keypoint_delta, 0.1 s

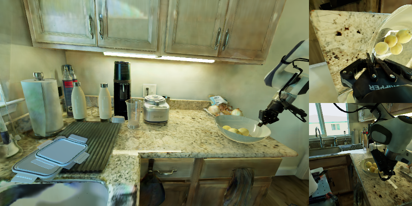R 705 327 702, -36 93 1, -93 -36 -1, 6. Camera 427, 2 31 95, 100 -7 0

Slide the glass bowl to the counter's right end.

R548493499496498496506502496
